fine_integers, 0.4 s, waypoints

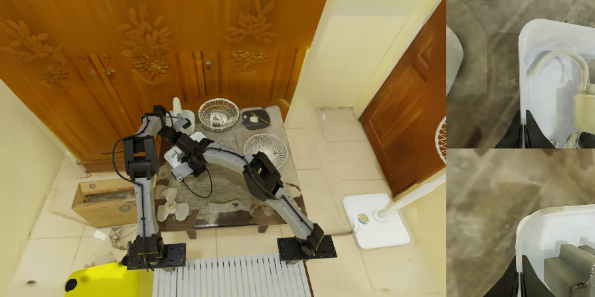R 344 165 41, 16 32 -94, 74 59 32, 3. L 505 187 43, 13 -61 -79, -75 -58 32, 3. Camera -165 45 957, 56 -3 -83, -5 -100 0
34352,16493,4142,13090,27926,5628,277,50472,18694,4275,23430,-10061,5120,294

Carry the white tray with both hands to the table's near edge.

23502,11117,4035,17038,25209,5445,0,39111,8550,4415,21140,-13301,3869,0
